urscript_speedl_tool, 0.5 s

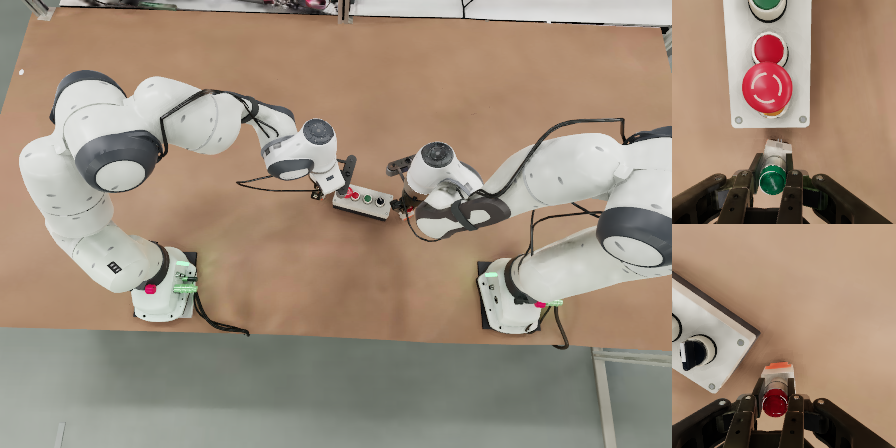R 228 1114 372, 0 100 -1, 93 0 36, 28. L -37 1123 437, -1 100 -2, -27 -2 -96, 27. Camera 1180, 1 96 28, 100 -1 0

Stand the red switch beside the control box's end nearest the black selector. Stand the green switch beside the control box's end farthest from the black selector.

speedl(in_tool([0.000, -0.001, -0.011, 0.00, 0.00, -0.01]), a=5) # right
rq_move(122) # right
speedl(in_tool([0.003, 0.000, -0.037, 0.00, 0.03, 0.00]), a=5) # left
rq_move(31) # left
